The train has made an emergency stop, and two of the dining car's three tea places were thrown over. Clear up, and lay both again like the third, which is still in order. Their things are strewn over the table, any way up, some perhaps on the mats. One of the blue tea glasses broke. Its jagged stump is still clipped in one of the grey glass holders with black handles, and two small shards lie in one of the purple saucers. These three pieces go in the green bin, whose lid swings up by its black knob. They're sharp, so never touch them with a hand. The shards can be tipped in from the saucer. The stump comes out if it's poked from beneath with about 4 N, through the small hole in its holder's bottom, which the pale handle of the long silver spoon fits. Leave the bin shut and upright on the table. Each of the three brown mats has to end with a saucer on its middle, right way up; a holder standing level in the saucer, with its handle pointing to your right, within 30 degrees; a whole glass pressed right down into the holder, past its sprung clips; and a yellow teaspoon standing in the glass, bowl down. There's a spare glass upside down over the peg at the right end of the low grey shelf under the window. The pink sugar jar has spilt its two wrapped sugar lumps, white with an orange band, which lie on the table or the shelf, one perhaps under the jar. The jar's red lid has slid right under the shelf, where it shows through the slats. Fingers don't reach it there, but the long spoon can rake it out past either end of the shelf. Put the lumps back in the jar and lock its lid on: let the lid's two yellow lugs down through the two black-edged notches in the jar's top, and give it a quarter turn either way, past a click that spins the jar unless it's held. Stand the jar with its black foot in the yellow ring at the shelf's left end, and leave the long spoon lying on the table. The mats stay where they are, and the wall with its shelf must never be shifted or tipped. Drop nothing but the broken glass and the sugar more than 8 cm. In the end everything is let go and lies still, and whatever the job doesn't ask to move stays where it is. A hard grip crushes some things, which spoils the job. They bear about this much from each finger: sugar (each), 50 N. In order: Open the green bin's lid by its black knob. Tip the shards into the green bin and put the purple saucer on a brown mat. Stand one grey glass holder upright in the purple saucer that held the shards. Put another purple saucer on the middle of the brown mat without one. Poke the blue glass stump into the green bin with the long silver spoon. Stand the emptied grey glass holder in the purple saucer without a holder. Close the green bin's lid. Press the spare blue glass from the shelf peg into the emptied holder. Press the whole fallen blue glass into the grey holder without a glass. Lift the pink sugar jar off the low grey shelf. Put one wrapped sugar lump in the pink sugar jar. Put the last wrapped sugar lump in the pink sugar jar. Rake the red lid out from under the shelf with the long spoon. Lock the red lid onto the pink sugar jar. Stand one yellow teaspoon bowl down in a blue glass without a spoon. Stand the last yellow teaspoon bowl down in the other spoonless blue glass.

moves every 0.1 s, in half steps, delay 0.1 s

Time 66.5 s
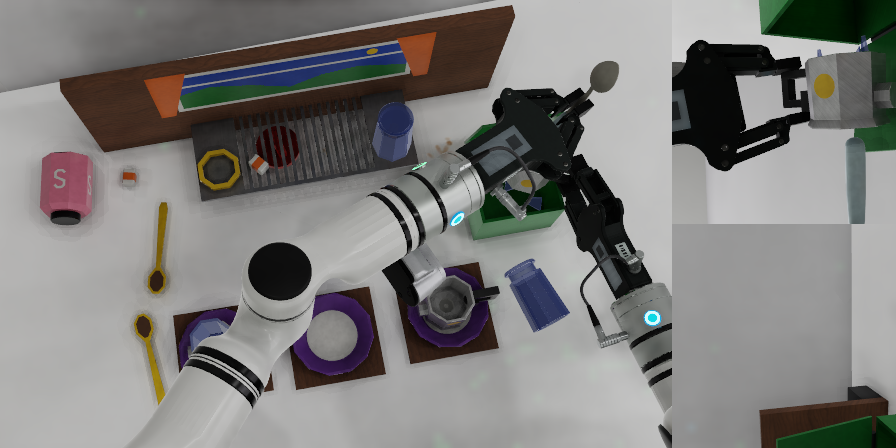C573 R559705325468516593502599484034e566644256 L556674331581517556444495582006e464646239

L505500497497508495495
L505496497
L502496500
hold
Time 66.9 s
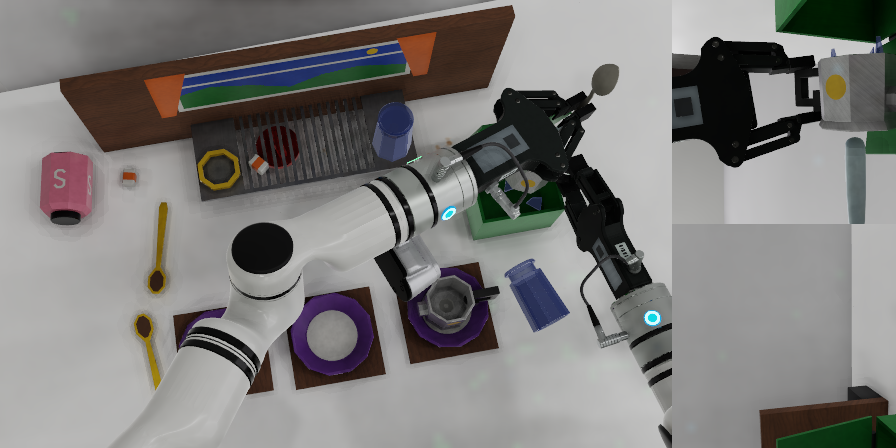C573 R559705325468516593502599484034e566644256 L557674330584516552448499585006e466644241

hold
hold
hold
L498500498
L497504495
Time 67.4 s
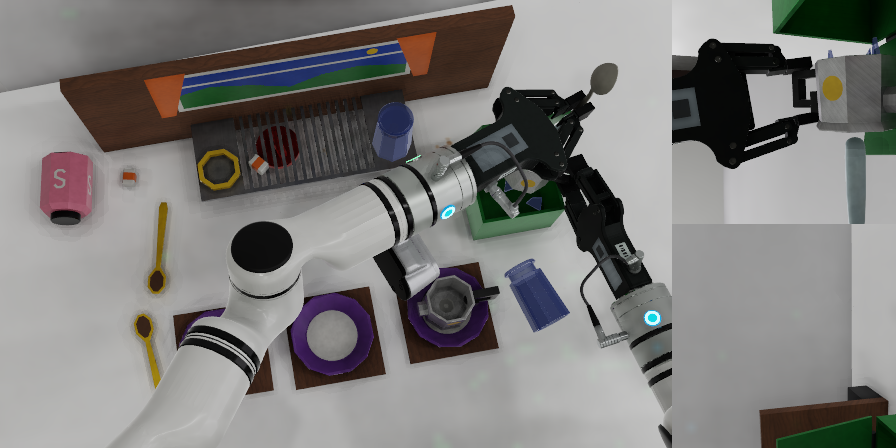C573 R559705325468516593502599484034e566644256 L557674331584516552448498585006e466644241

L494510497
L496512499
L498510498
L503508496
